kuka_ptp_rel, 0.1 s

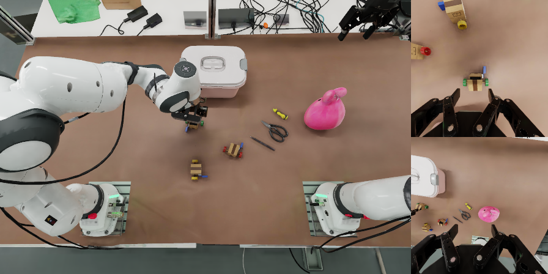R joints 8 -3 -2 -99 2 89 0, 511 -461 428, -13 2 -99, 10 -99 -3, 84. L joints -36 19 -12 -123 7 142 139, 386 106 98, 0 0 -100, 22 98 0, 71. Camera -8 36 932, 32 1 -95, -1 -100 -1

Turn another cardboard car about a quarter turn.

R: GRIP(84.2)
L: PTP_REL {A1 -0.21, A2 0.93, A3 0.14, A4 -0.45, A5 0.38, A6 1.25, A7 -0.62}
L: GRIP(71.0)
